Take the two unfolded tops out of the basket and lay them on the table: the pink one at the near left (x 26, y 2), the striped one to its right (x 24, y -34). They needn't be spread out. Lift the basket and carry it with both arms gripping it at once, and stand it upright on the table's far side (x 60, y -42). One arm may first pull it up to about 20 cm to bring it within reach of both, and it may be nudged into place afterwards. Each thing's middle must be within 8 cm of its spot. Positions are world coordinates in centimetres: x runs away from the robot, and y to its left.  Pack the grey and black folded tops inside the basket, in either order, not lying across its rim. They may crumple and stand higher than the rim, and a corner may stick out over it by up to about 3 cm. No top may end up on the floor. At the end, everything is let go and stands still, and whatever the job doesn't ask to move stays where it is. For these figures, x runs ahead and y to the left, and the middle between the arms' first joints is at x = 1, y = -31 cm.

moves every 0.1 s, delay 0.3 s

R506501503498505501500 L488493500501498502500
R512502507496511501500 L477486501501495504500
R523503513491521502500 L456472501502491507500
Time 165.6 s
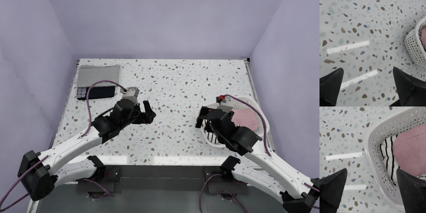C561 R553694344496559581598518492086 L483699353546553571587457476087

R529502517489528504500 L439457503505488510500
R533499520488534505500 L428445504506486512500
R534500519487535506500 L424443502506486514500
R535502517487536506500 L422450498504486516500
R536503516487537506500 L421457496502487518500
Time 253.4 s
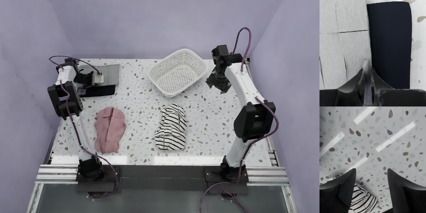C561 R571696387526592531579498439055 L405736420559575531507533406009

L498491499497494498492
L500475499496491494492
L501459501497488491492
L506440502498486487492
L511423503499484484492
L515404506501482482492
L518390508503480480492
L522384509504478478492
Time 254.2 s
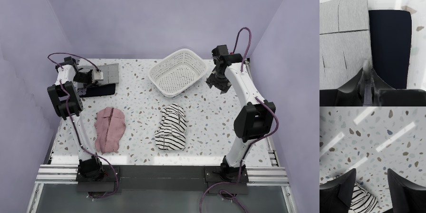C561 R571696387526592531579498439055 L407732420562571532520525405009

L526383508504478476492
L528384508504478475492
L528383512505479475492
L530382514507480476492
L531380515509480477492
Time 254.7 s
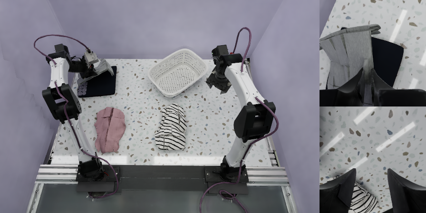C561 R571696387526592531579498439055 L413699421567556549552512416009

L527392512510483481492
L521401510511485485492
L513423508511490490492
L506442507511494495492
L503455505511496499492
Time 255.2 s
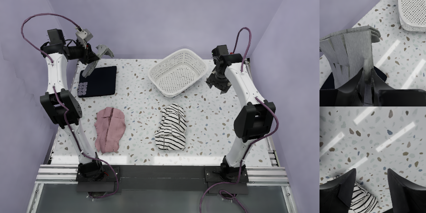C561 R571696387526592531579498439055 L422675424566542562570496429009

L502459504511498501492
L501460505513499503492
L501460505513499504492
L501463504513499504492
L501465504512499503492
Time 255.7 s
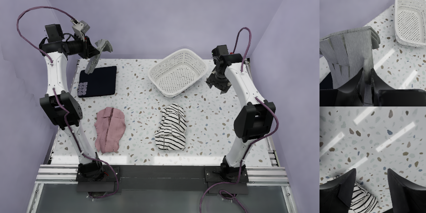C561 R571696387526592531579498439055 L423669424565539565573489433009

L501466504512499503492
L501466504512499503492
L501467503512499503492
L502467503511499503492
L501467503511500503492
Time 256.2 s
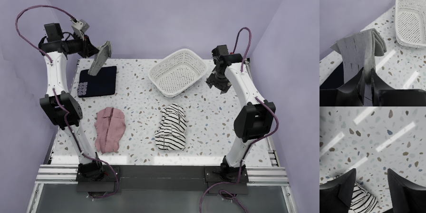C561 R571696387526592531579498439055 L423668425565538565573490433009

L502467503511500503492
L502467503511500503492
L502468503511500503492
L501468503511499503492
L502468503511499503492
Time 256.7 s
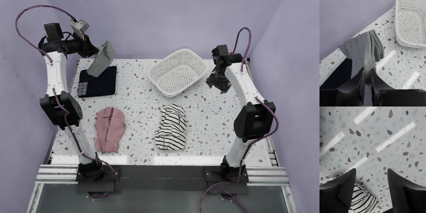C561 R571696387526592531579498439055 L423668425565538566573491433009

L502468503511500503492
L502468503511500503492
L502468503511500503492
L502468503511500503492
L502468503511500503492
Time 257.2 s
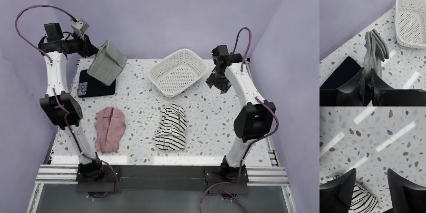C561 R571696387526592531579498439055 L423668425565538566573491433009

L502470502510500503492
L502475501509500503492
L502483500506499502492
L500488499504499501492
L499491500503499501492
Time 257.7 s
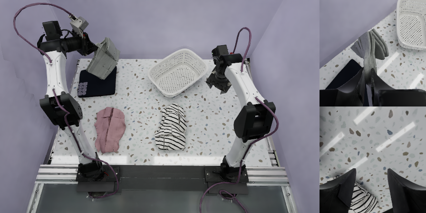C561 R571696387526592531579498439055 L423663426565535568573496432009

L499495499
L499496499
L499496499
L499496499
L499496499
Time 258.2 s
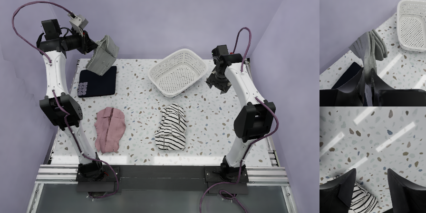C561 R571696387526592531579498439055 L424661426565534568573498432009

L499496499
L499496499
L499496499
L499496499
L499496499
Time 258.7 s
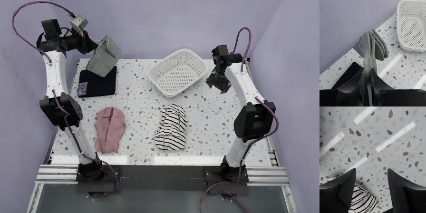C561 R571696387526592531579498439055 L424661426565534568573498432009

L499496499
L499496499
L499496499
L499496499
L499496499
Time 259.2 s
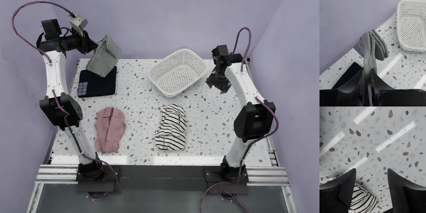C561 R571696387526592531579498439055 L424661426565534568573498432009

L499496499
L499496499
L499496499
L513494497
L527492495
L551489492500498501492
L569488491499497502492
L577489492499495502492
L577491494498493502492
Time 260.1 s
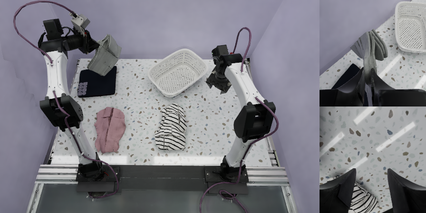C561 R571696387526592531579498439055 L431659424566533568572499431009

L572495497498490501492
L568497500497488502492
L567499502497487502492
L567497504498487502492
L566495514501488499492
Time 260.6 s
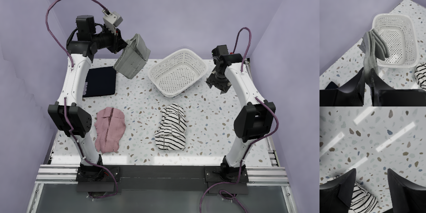C561 R571696387526592531579498439055 L468652417568534565569500428009

L567503525502488498492
L563521544503489495492
L560529558506489493492
L552535567509491491492
L546532570512491490492
